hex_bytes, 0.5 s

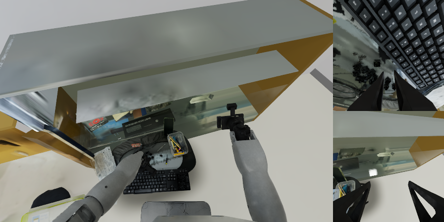R 338 742 426, 6 63 77, 99 -14 4, 89. L -159 1052 221, 0 100 1, -56 1 -83, 24. Base. Camera 1088, 0 85 53, 100 1 0

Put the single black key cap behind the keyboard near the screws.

80080080080080080001D8A864472A82681081CA908047FF7FF
